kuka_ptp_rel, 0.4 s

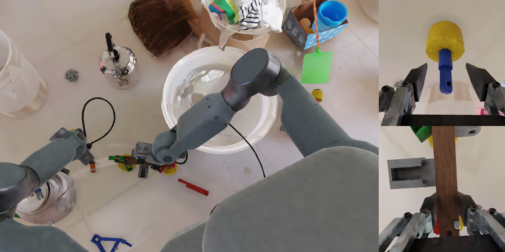R joints 7 85 -96 83 105 -29 29, 356 111 107, 13 23 -96, 86 -51 0, 28. L joints -16 -56 113 -65 29 6 24, 595 374 113, 47 19 -86, -37 93 0, 57. Camera 110 68 1198, 28 -14 -95, -44 -90 0

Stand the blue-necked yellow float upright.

R: GRIP(0.0)
L: PTP_REL {A1 3.31, A2 -2.10, A3 -0.73, A4 5.90, A5 -0.60, A6 -1.67, A7 -1.95}
L: GRIP(41.8)
